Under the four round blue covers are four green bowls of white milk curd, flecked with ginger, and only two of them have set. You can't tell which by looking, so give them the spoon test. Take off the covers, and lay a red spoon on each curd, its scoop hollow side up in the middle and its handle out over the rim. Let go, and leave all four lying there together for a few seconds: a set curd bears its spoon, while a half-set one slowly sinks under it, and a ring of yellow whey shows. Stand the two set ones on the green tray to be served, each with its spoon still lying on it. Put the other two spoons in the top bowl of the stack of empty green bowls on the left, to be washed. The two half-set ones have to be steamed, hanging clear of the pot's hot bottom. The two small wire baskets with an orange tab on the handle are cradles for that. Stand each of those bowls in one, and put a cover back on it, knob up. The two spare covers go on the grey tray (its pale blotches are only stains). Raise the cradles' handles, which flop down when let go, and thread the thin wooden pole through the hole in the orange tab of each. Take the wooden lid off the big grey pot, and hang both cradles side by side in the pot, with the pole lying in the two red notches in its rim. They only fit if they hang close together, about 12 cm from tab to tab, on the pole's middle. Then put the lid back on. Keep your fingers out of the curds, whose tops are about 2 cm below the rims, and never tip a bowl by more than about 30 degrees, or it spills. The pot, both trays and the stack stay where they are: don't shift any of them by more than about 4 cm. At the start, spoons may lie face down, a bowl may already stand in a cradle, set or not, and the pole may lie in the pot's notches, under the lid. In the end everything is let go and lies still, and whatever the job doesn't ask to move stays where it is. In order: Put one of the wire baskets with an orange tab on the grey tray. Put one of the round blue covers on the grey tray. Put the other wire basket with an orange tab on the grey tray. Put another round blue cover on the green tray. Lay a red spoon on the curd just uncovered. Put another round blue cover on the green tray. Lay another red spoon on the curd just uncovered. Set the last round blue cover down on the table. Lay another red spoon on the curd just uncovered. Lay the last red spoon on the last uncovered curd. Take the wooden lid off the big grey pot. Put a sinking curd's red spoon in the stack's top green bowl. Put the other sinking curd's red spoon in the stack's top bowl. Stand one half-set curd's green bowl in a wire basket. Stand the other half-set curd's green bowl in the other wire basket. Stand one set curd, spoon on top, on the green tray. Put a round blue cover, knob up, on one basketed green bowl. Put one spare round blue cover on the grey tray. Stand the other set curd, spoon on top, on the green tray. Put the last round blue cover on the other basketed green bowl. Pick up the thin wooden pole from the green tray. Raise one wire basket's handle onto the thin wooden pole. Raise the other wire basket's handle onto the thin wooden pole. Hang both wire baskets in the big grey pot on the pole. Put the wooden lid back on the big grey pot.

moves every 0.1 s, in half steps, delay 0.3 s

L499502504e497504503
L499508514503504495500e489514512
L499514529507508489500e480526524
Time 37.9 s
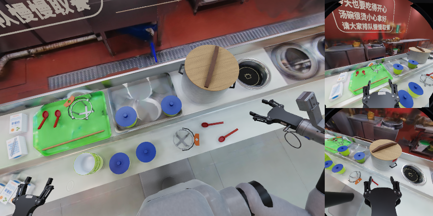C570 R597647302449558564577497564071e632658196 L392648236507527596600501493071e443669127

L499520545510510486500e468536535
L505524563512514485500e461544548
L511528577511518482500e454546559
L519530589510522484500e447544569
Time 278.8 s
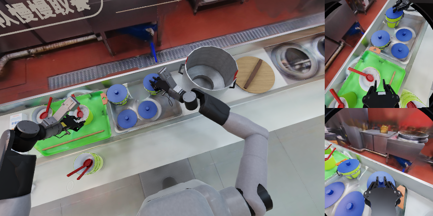C570 R486685357432538562567499574020e602668276 L400684298517589542572518433022e391633189

hold
hold
hold
R508494494
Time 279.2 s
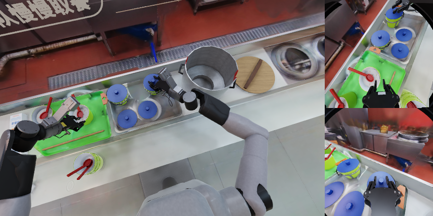C570 R486686357432538562567500574035e602668275 L400684298517589542572518433022e391633189

R516486487
R520482485
R517486488
R516486485
R518484484
R520480485
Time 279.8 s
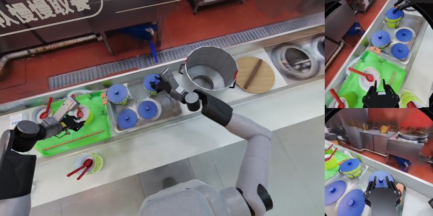C570 R489683355432538562567500574035e604667274 L400684298517589542572518433022e391633189

R515488489
R507494496
hold
hold
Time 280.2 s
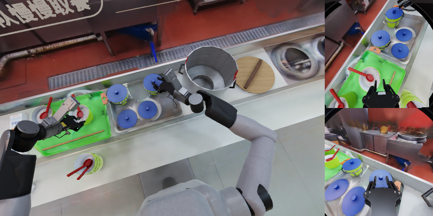C570 R492680352432538562567500574035e608666273 L400684298517589542572518433022e391633189

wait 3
L486502497e500496498
L454506484500502498500e500490485
L416510466e501486473
L391512450499498496500e501486465
L400512446501500496500e502490468
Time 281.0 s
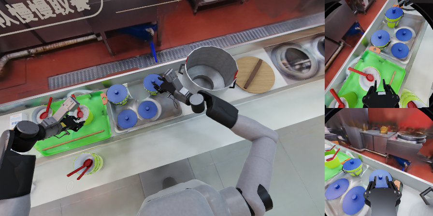C570 R492680351432538563567499574035e608665272 L398684298518589542571518432022e391632189

L427508461e502494476
L468502481e501498490
L493498496
hold
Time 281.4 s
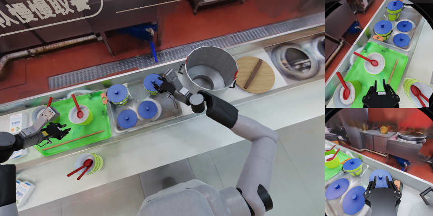C570 R492680351432538562567499574035e608665272 L380687289520588542571517431022e391630183

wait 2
L496506499498502500500e500498506
L486524497495510505500e500492516
L470546488488520514500e500482533
L451558475481528520500e501474544
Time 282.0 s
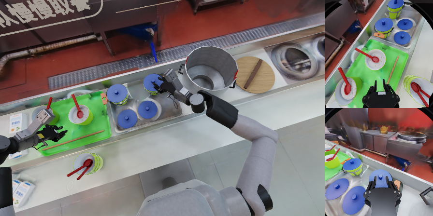C570 R492680351432538562567499574035e608665272 L378687287520588542571516431022e391629182

L430558460475532525500e504466550
L411546443472534528500e508462551
L400526431470534530500e511460546
L398504429472528528500e512460540
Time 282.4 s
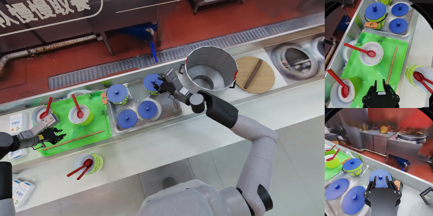C570 R492680351432538562567499574035e608665272 L371696284517594530556516419022e391626188

L414490439477520525500e511466530
L442486459483512516500e508478518
L477490484492506506500e504492509
L494498499
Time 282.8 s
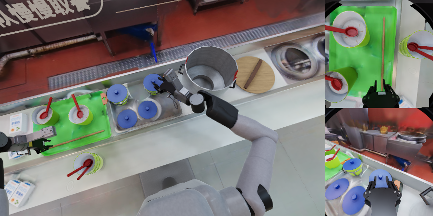C570 R492680351432538562567499574035e608665272 L352701271503600509534508406022e393619197

L500502500
hold
hold
hold
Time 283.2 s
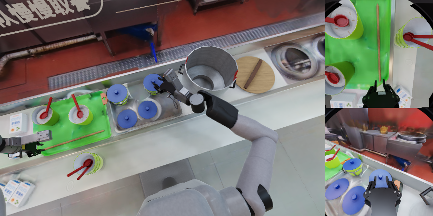C570 R492680351432538562567499574035e608665272 L347699267499600504530504405022e394617198

L504510501
L508516502
L510520502
L506520500e493524488
L504518499e491530487
L508518502
L506516501
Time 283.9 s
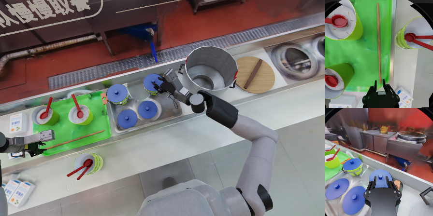C570 R492680351432538562567499574035e608665272 L348701268498600504529504405022e394618198

L502516500
L500512500
L500510500e496518493
L500510502e496520493
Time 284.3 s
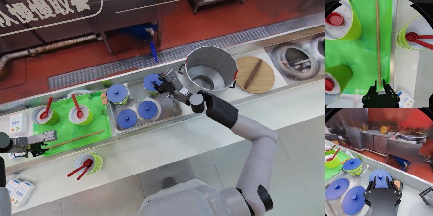C570 R492680351432538562567499574035e608665272 L349704268499600504530504405022e393621197

L502512500
L500510498
L500508500
L500510500
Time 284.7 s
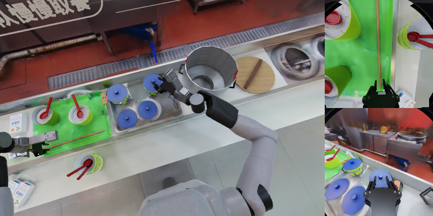C570 R492680351432538562567499574035e608665272 L349706268499600504529504404022e392624197

L500508500
L500506500
L500508500
L500508500
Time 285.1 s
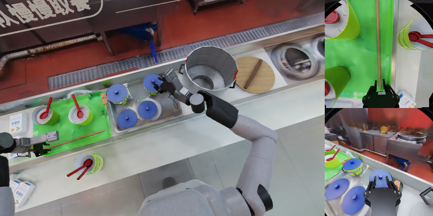C570 R492680351432538562567499574035e608665272 L349708268499600504529504405022e392624197

L500510500
L500510500
L500510500
L500506500500498500478
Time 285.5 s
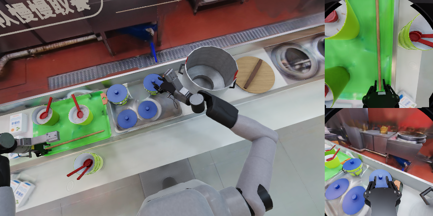C570 R492680351432538562567499574035e608665272 L349709268499600504530504405022e392625197

L500504500500498500478
L500502500500500500488
L502502500500500500492
L502502500500500500492
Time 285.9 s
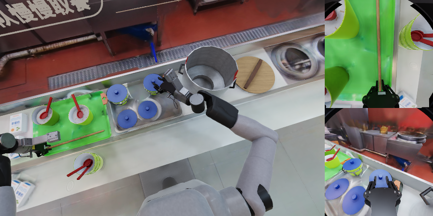C570 R492680351432538562567499574035e608665272 L349710268499600504530504405011e392625197

L500502500500500500492
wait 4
L495480511507498498492e500492498
L485432533522496495492e504476493
L475386551532494496492e505460489
L475392543530494497492e505464489
L484442521515496500492e504482493
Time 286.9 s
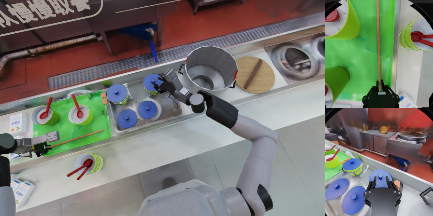C570 R492680351432538562567499574035e608665272 L349708269501600508531507405010e392624197

L493482504
hold
hold
hold
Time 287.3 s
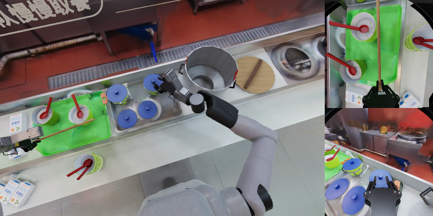C570 R492680351432538562567499574035e608665272 L345692276502597523534521408010e393619196

L503474538506500508492e505488514
L511420620520496519492e516464543
L528370682530496528492e530444569
L534380657527500525492e530450561
L519438573513502514492e516476527
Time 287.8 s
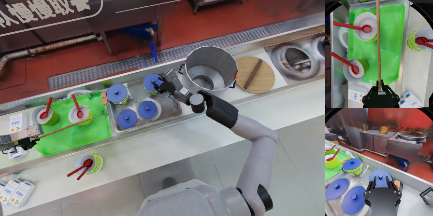C570 R492680351432538562567499574035e608665272 L345689281498597526535525410010e394618198

L502486515
hold
hold
hold
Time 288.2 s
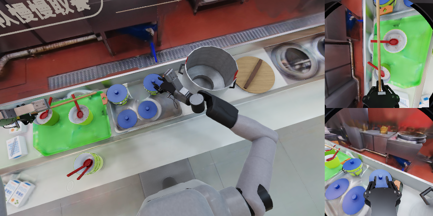C570 R492680351432538562567499574035e608665272 L349672305485591539531541415010e398610207

hold
R475502485500494500500e490500508
R419506446499478498500e466498527
R359510398500462492500e436492548
R335508368503454486500e419482558
R354506368506454485500e420476554
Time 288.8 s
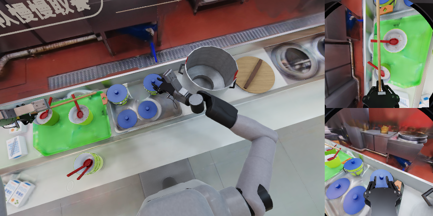C570 R489681349430538560565499576035e606665274 L349672305485591539531542415010e398610207

R406502408505468489500e444478535
R460500463503488495500e473488516
R489498493
hold
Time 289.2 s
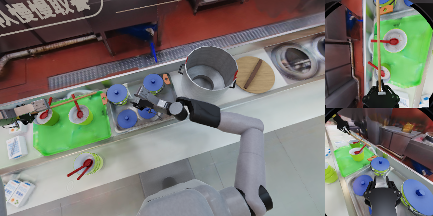C570 R461683325419545538540494591035e594663282 L349672305485591539531542415010e398610207

hold
hold
R491504496502498499500e493498504
R474510489508492494500e476490513
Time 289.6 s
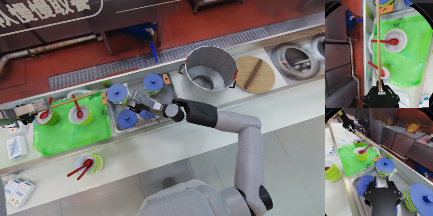C570 R458683322419545536537492593035e591661284 L349672305485591539531542415010e398610207

R451518481520488486500e455478524
R433524473530482479500e432464532
R420528467540478471500e415448534
R420526474552476468500e403434531
R424522481563474464500e399420524
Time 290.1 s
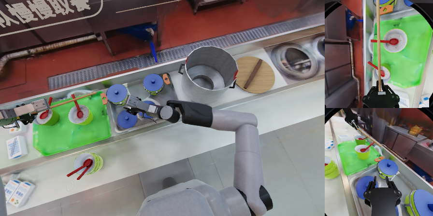C570 R452686320420548536531481593035e585658287 L349672305485591539531542415010e398610207

R437518496567474463500e400412514
R446504511571476464500e404410503
R458492527570480468500e413414492
R468482529562484474500e427424486
